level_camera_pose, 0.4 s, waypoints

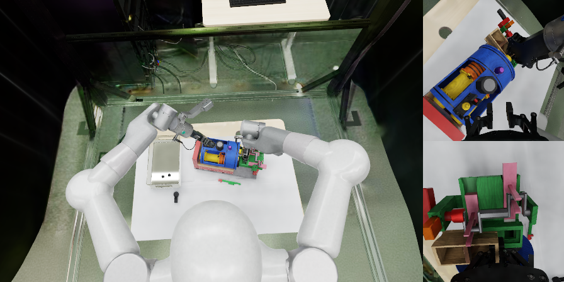R 135 1082 448, 0 100 1, -19 1 -98, 4. L -22 969 459, 63 78 -1, 55 -45 -70, 21. Camera 1229, -2 90 43, 100 2 0
R534771362500600501481501402004 L494742365563578499555455430021

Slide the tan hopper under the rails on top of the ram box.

R533770357501600500479501402000 L495742365563578499555455430020
